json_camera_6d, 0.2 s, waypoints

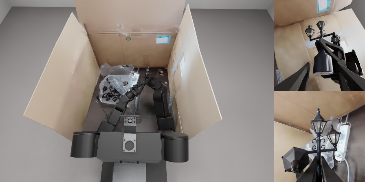R 58 -93 1166, -58 -42 69, 62 33 72, 7. L 43 -44 1157, 76 -64 5, -7 -17 -98, 50. Camera 1207, -1 -49 -87
{"right": {"position": [0.058, -0.093, 1.166], "rotation": [0.530, -0.845, -0.072, 0.617, 0.326, 0.716], "gripper": 0.007}, "left": {"position": [0.043, -0.044, 1.157], "rotation": [-0.641, -0.748, 0.175, -0.073, -0.168, -0.983], "gripper": 0.050}}

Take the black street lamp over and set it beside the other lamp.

{"right": {"position": [0.058, -0.093, 1.166], "rotation": [0.528, -0.846, -0.073, 0.621, 0.326, 0.712], "gripper": 0.000}, "left": {"position": [0.041, -0.043, 1.158], "rotation": [-0.645, -0.744, 0.177, -0.074, -0.170, -0.983], "gripper": 0.050}}
